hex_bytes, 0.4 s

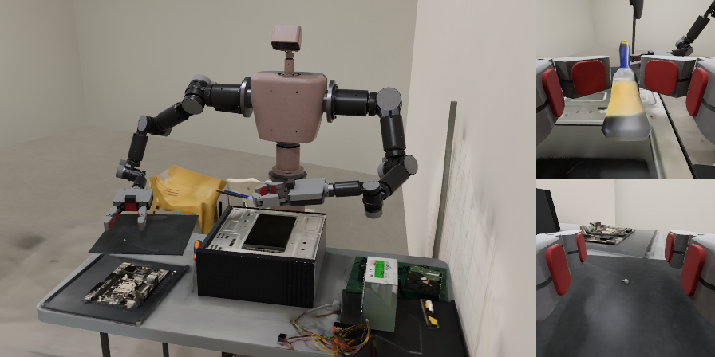R -542 844 1798, 4 11 -99, -100 0 -4, 106. L -64 684 1699, -97 15 18, 18 2 98, 0. Camera 912, 0 34 94, 100 0 0

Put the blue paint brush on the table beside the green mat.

8008008008008008000118C1553636BF1A0C76CFFF
